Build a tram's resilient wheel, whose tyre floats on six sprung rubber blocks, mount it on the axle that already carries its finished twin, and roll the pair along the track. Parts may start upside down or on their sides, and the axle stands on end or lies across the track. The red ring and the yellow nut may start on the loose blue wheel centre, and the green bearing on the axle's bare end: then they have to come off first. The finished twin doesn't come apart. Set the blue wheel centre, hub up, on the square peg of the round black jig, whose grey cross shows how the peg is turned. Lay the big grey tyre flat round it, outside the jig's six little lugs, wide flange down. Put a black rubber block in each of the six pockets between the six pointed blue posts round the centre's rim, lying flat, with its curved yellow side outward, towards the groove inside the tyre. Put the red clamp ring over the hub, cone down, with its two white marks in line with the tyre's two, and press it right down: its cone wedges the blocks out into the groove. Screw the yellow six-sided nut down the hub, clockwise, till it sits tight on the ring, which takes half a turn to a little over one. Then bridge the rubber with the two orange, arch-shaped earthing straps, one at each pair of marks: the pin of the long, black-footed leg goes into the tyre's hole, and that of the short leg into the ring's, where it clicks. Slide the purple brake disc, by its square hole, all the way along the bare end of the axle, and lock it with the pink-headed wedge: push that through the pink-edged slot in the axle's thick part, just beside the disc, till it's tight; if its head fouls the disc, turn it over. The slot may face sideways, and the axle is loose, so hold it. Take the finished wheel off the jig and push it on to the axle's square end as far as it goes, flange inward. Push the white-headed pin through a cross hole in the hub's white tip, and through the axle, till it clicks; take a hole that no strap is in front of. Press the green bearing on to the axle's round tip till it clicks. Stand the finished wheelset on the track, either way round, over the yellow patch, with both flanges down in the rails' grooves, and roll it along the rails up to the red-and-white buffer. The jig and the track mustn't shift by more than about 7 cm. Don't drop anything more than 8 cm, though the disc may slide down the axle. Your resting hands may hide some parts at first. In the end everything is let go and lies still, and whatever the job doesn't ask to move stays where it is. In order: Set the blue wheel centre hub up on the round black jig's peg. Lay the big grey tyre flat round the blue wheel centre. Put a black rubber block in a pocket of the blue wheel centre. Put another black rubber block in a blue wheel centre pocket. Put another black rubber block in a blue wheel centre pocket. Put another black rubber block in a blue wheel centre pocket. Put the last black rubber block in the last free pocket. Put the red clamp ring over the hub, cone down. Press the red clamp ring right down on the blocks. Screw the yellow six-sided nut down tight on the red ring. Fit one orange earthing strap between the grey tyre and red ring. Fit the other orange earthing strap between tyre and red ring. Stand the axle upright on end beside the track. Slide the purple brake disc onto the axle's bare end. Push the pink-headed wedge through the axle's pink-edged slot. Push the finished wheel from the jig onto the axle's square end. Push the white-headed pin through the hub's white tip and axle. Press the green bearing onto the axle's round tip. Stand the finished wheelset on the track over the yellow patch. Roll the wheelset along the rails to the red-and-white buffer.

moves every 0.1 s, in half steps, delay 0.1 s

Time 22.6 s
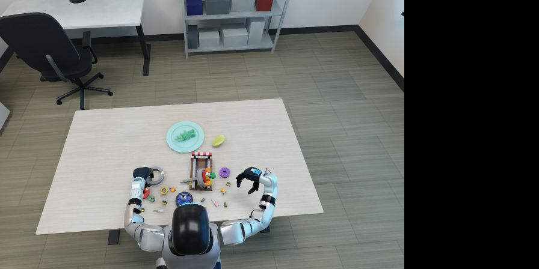C556 R550764351449556434422501562046e561746309 L427791369519598494520502598033e424749308

L504516498
L504518498
L504520498
L504520496
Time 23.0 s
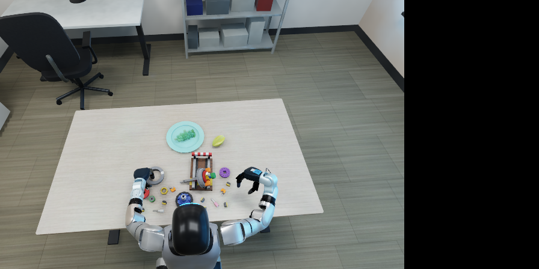C556 R550764351449556434422501562046e561746309 L427794370519598494520502598033e425749309

L504518496
L504512498
L504506498
L504504498
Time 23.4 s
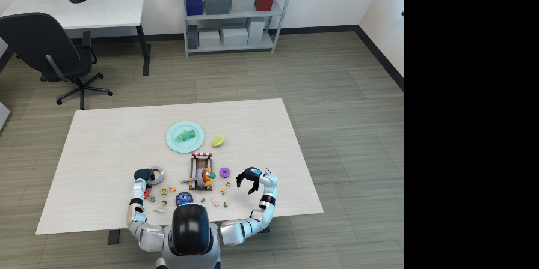C556 R550764351449556434422501562046e561746309 L427796369519598494520502598033e426749310

L506504498
L506504498498502500475
L504504498498502500475
L504504498498502500484
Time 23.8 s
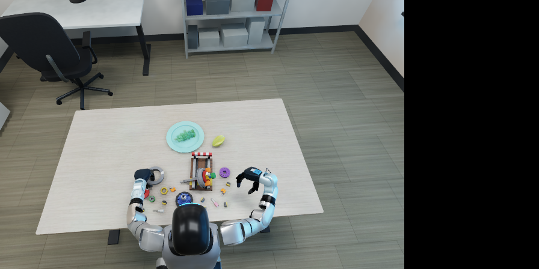C556 R550764351449556434422501562046e561746309 L427796370519598494520502598020e426749310

L504504498498502500494
L504504496498502500494
L504504496498502500494
L504504496
L504504496
L504504496
L504504496
L504504498
L504504498
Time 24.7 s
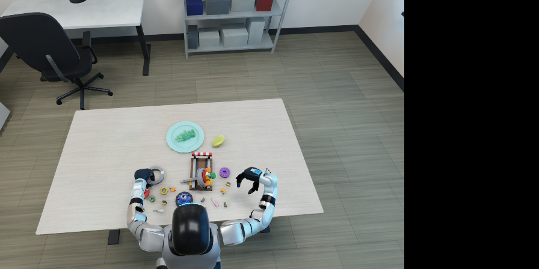C556 R550764351449556434422501562046e561746309 L427796370519598494520502598016e426749310

L502504496
L502504496
L502504496
L500504498
L500502498
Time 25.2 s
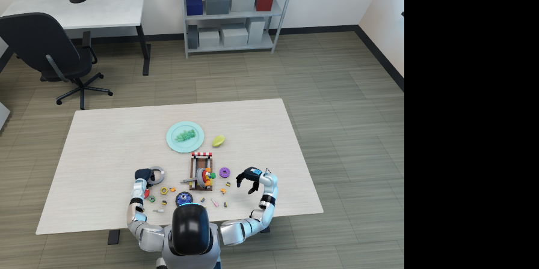C556 R550764351449556434422501562046e561746309 L428796370519598494521502598016e426749310

L500504496
L500504496
hold
L500502498
R500470500504504508479 L500490498
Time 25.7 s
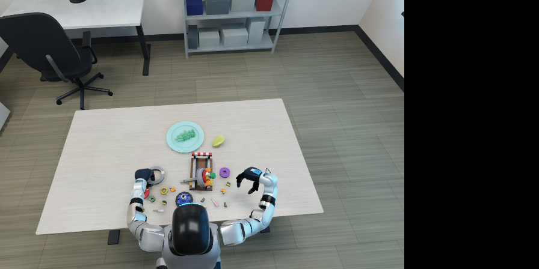C556 R550764351449556434422501562046e561746309 L428796370519598494521502598016e426749310

R498440500507508516479 L500478498
R494418500509508522485 L500466498
R494440500507506516494 L500470504
R492440500507506518500 L502468508502500494490
